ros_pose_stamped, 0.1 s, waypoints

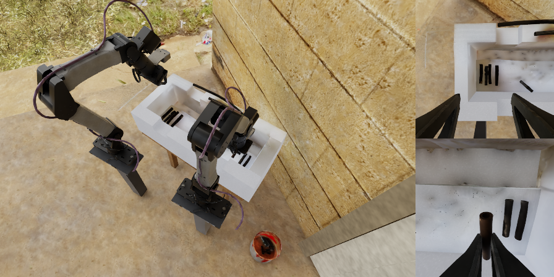R 259 -225 454, 12 2 -99, -5 -100 -2, 10. L 280 158 669, 42 -4 -91, -10 -100 0, 60. Camera -252 -374 1401, 45 26 -85, 50 -87 0
right_pose: {position: {x: 0.2587, y: -0.2246, z: 0.4544}, orientation: {x: -0.998, y: 0.028, z: -0.061, w: 0.010}}
right_gripper: {position: 0.0096}
left_pose: {position: {x: 0.2802, y: 0.1577, z: 0.6686}, orientation: {x: 0.975, y: -0.048, z: 0.217, w: 0.009}}
left_gripper: {position: 0.0602}

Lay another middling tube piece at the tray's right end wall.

right_pose: {position: {x: 0.2644, y: -0.2343, z: 0.4564}, orientation: {x: -0.996, y: 0.040, z: -0.075, w: -0.005}}
right_gripper: {position: 0.0071}
left_pose: {position: {x: 0.2802, y: 0.1573, z: 0.6686}, orientation: {x: 0.975, y: -0.046, z: 0.217, w: 0.009}}
left_gripper: {position: 0.0601}
